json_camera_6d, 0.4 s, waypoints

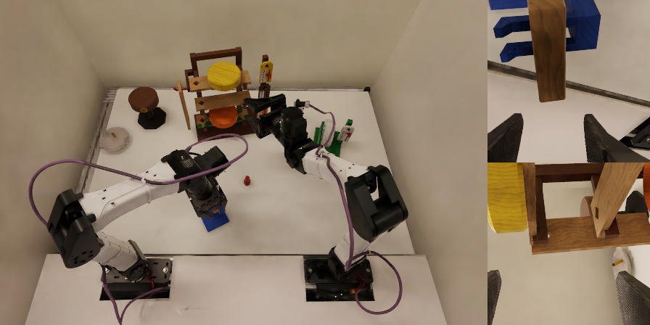R 21 -166 920, -46 -67 58, 13 59 79, 73. L -83 140 862, 13 40 91, 87 -49 9, 39. Camera 964, 1 -50 -86
{"right": {"position": [0.021, -0.166, 0.920], "rotation": [0.879, -0.440, 0.184, 0.132, 0.595, 0.793], "gripper": 0.073}, "left": {"position": [-0.083, 0.140, 0.862], "rotation": [-0.477, -0.776, 0.413, 0.869, -0.485, 0.094], "gripper": 0.039}}

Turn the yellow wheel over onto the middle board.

{"right": {"position": [-0.007, -0.198, 0.909], "rotation": [0.868, -0.421, 0.263, 0.010, 0.544, 0.839], "gripper": 0.072}, "left": {"position": [-0.083, 0.140, 0.862], "rotation": [-0.477, -0.776, 0.413, 0.869, -0.485, 0.094], "gripper": 0.040}}
